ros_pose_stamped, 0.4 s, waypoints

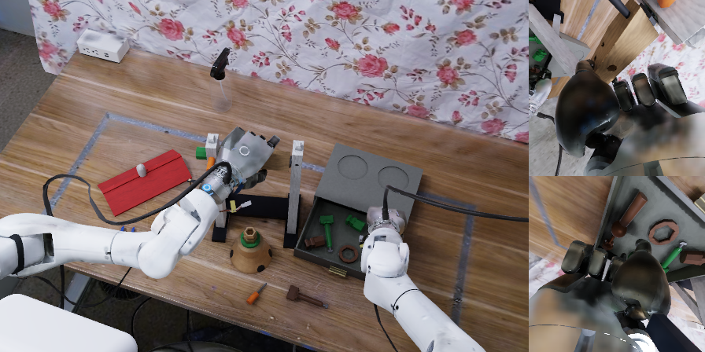R 617 -295 44, 3 16 -99, -98 19 0, 36, tips 0 -148 240, 1 -195 241, 9 -149 145, 31 -152 138, 49 -153 126. L 580 -41 293, 57 -4 -82, 82 1 57, 41, tips -35 147 228, -35 200 226, -17 159 128, 3 162 122, 21 171 111. Camera -113 -283 1311, 53 19 -83, 33 -94 0
right_pose: {position: {x: 0.6170, y: -0.2947, z: 0.0438}, orientation: {x: -0.633, y: 0.769, z: 0.051, w: 0.063}}
right_gripper: {position: 0.0361}
right_thumb: {thumb_x: -0.0002, thumb_y: -0.1482, thumb_z: 0.2397}
right_index: {index_x: 0.0007, index_y: -0.1945, index_z: 0.2409}
right_middle: {middle_x: 0.0092, middle_y: -0.1492, middle_z: 0.1449}
right_ring: {ring_x: 0.0307, ring_y: -0.1519, ring_z: 0.1382}
right_little: {little_x: 0.0494, little_y: -0.1531, little_z: 0.1263}
left_pose: {position: {x: 0.5802, y: -0.0411, z: 0.2929}, orientation: {x: 0.675, y: 0.674, z: 0.194, w: 0.227}}
left_gripper: {position: 0.0410}
left_thumb: {thumb_x: -0.0352, thumb_y: 0.1466, thumb_z: 0.2275}
left_index: {index_x: -0.0349, index_y: 0.1996, index_z: 0.2255}
left_middle: {middle_x: -0.0170, middle_y: 0.1587, middle_z: 0.1280}
left_ring: {ring_x: 0.0032, ring_y: 0.1621, ring_z: 0.1221}
left_little: {little_x: 0.0207, little_y: 0.1707, little_z: 0.1108}

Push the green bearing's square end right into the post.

right_pose: {position: {x: 0.6245, y: -0.2910, z: 0.0605}, orientation: {x: -0.761, y: 0.647, z: -0.020, w: 0.030}}
right_gripper: {position: 0.0386}
right_thumb: {thumb_x: 0.0001, thumb_y: -0.1489, thumb_z: 0.2395}
right_index: {index_x: 0.0007, index_y: -0.1947, index_z: 0.2409}
right_middle: {middle_x: 0.0091, middle_y: -0.1493, middle_z: 0.1448}
left_pose: {position: {x: 0.5811, y: -0.0414, z: 0.2962}, orientation: {x: 0.682, y: 0.695, z: 0.123, w: 0.189}}
left_gripper: {position: 0.0275}
left_thumb: {thumb_x: -0.0353, thumb_y: 0.1463, thumb_z: 0.2276}
left_index: {index_x: -0.0348, index_y: 0.1994, index_z: 0.2255}
left_little: {little_x: 0.0206, little_y: 0.1708, little_z: 0.1107}
